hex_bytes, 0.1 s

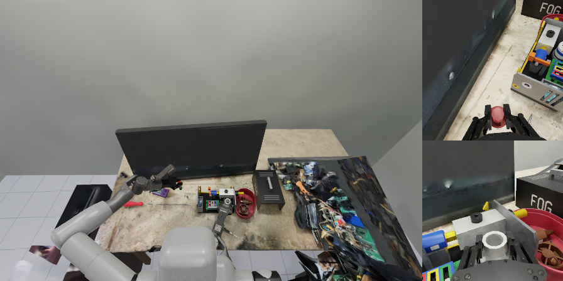R 109 1058 516, 37 4 93, 93 1 -37, 36. L -178 984 604, 69 58 45, 54 0 -84, 19. Camera 1149, 1 72 70, 100 -1 0

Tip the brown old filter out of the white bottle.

7E27FE7FD800800800FFF800800800800800800FFF
